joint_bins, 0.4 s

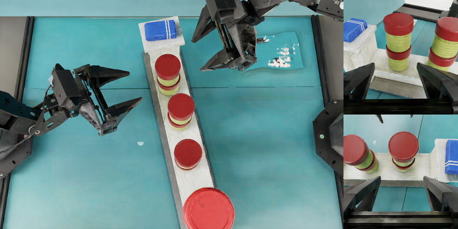R joints -32 -5 19 39 52 -66, 139 -59 237, -16 65 -75, 97 25 1, 64. L joints -1 -9 64 -38 -48 21, 84 100 176, 44 -87 -21, -89 -45 0, 63. Camera -166 1 797, 29 1 -96, 0 -100 -1

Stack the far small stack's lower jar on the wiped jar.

126 127 129 129 129 126 255 128 128 128 128 128 128 255
